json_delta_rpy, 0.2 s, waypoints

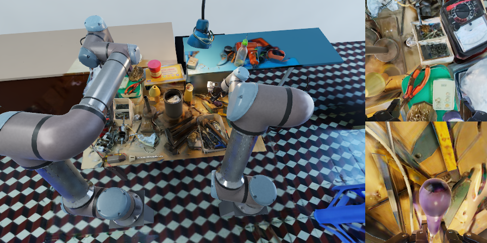R 586 -199 40, 17 39 -91, -74 66 14, 20. L 637 305 269, 12 -3 -99, 26 97 0, 87. Camera -118 30 1006, 50 -3 -86, -8 -100 -1

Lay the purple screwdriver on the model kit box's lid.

{"right": {"position": {"x": -16.8, "y": -16.8, "z": 11.1}, "rotation": {"roll": -1.9, "pitch": 1.0, "yaw": -0.3}, "grip": 0.00}, "left": {"position": {"x": 0.0, "y": 0.0, "z": -0.1}}}
